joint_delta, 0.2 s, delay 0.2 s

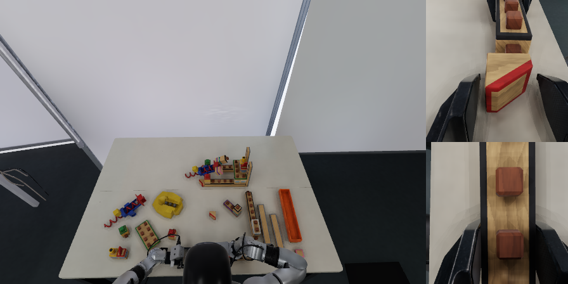R joints -42 -64 53 -41 30 52 37, 173 -60 16, -2 50 -86, 100 3 0, 31. L joints -23 60 -59 9 -41 -33 -47, 174 55 15, 2 -96 -28, -100 -3 2, 45. Camera -64 -9 1015, 67 -3 -74, -4 -100 0

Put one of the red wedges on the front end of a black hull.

R503501503501500501499488 L502504503495496487498501
